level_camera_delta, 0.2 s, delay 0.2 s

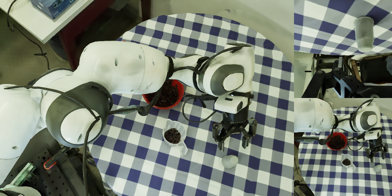R 284 820 136, 8 70 -71, 99 2 13, 74. Camera 928, 0 93 36, 100 0 0

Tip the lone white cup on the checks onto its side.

R508506509501500498501
